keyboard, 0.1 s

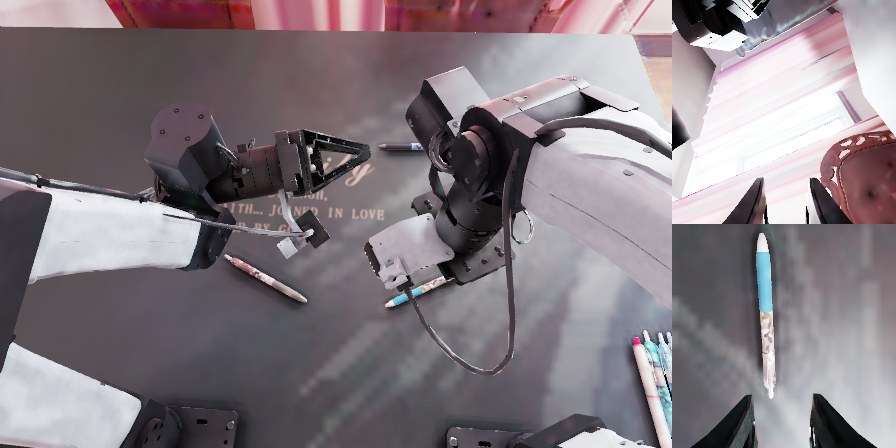R 117 450 162, -1 100 1, -40 -1 91, 29. L 12 377 262, 98 0 18, -8 90 43, 21. Camera 557, -3 91 42, 100 3 0

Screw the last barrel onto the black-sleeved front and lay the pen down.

-
